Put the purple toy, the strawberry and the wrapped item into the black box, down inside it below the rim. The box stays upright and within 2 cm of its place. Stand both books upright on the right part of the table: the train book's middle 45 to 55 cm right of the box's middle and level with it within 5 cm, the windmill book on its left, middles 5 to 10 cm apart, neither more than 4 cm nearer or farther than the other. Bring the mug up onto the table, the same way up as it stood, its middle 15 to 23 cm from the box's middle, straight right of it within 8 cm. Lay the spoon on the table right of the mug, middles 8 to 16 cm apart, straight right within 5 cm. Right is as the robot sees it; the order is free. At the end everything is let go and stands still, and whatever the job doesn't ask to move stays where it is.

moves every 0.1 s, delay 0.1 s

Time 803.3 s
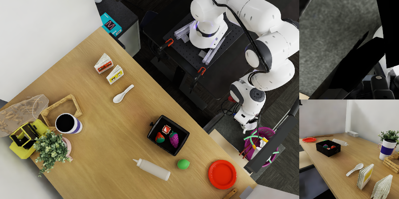C578 R635857292514595473599484496006e609699343

R468447509500505500494
R451431514500509500494
R437422519501511500494
R425419524501514500494
R419419528501515500494
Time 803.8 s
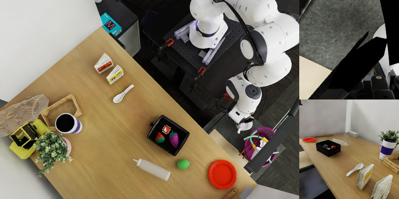C578 R622844292512595471598484487006e601687346

R418421532501516500494
R419424534502517500494
R421426535502518500494
R423426534502518500494
R424427534502519500494
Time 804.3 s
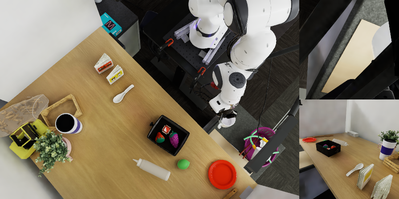C578 R590822297505595469592484465006e583667360

R426427534501520499494
R427428534500521499494
R429429534500521498494
R428430533500522499494
R429431532499522499494
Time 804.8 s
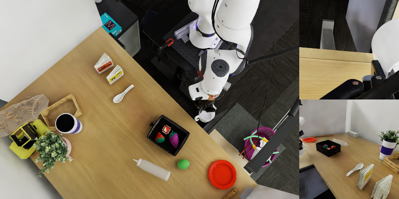C578 R560800303496595470579485441006e572653388

R429433531499522500494
R429435531499522500494
R425445530499523500494
R421453526499524500494
R417477521499524500494
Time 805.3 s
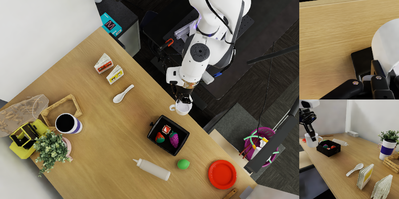C578 R527777312488595472558484420006e572650413

R415497516500524500494
R421528510501520500494
R427551502502517500494
R442563495502513500494
R453567492502510500495
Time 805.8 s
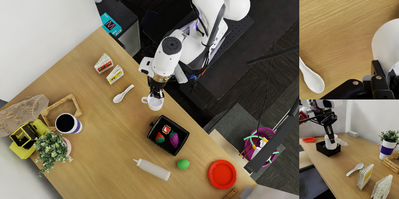C578 R499783318481595474536482408006e566651404

R467556490502506500495
R476543488501504501494
R484530488
R486520490
R488513494
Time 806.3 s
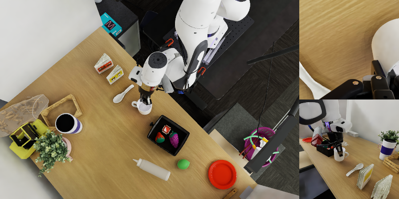C578 R490802316481596478531485406006e555656381

R489508496
R491504497
R493501497
R496499497
R498499499
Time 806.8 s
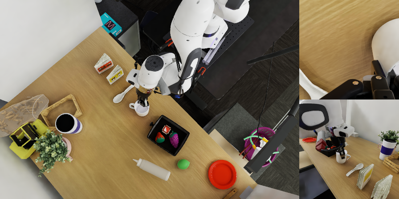C578 R487805315480595477531484406006e551659377

hold
hold
hold
hold
R500499500500502500528
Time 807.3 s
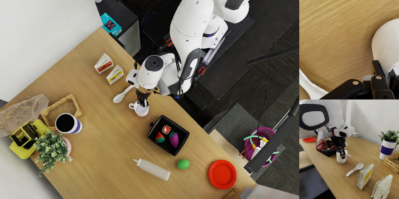C578 R487805315480595477531484406006e551659377

R500499500500501500528
R500499500500501500526
R500498500500501500518
R500498500500501500509
R500498499
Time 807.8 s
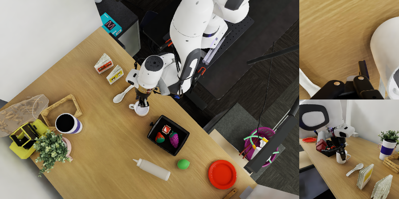C578 R487805315480595477531484406035e551659377

R501498498
R502498498
R501498499
hold
hold
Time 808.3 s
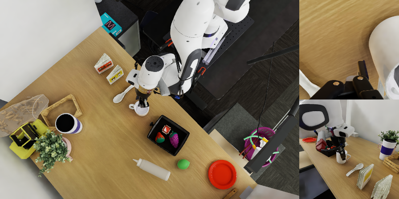C578 R487805314480595477530484406035e551659377

hold
hold
hold
hold
hold
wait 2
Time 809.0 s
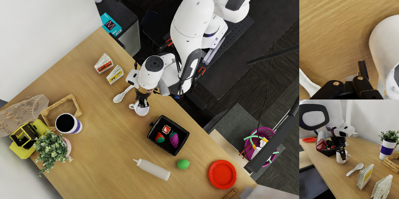C578 R487805314479595477530484406035e551659377

hold
R502500501
R501500501
R501500501
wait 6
R501488503
R501475504
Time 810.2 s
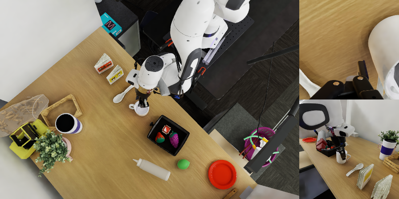C578 R487805314480595478530484406035e553658380

R504449506
R509428507499501500500
R517414512
R524407516497502499500
R532422522497501499500
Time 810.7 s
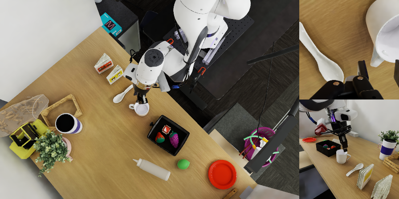C578 R486782317479596480529487405035e561652396

R538439524497500499500
R533470521
R525494515
R515505507
R507507502
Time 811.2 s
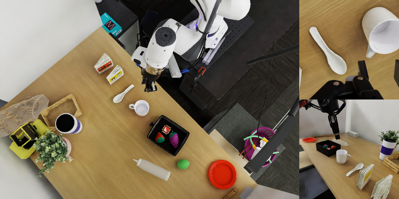C578 R497769326481596478529484406035e571650420

R501503496
R498500494
R497499493498499502500
R497499493498499502500
R497499494
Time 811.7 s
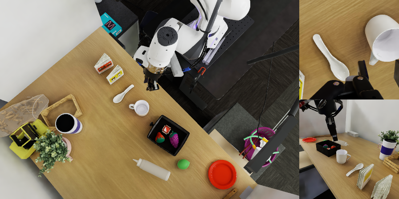C578 R498770326481596478529484406035e571650421

R498500496
R498502497
R498502498
R499502499
hold
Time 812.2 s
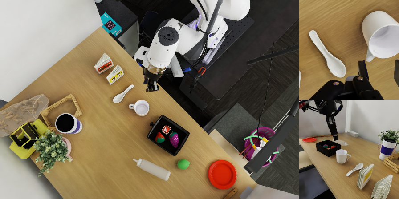C578 R497770325479595477530484406035e572650420

hold
hold
hold
hold
hold
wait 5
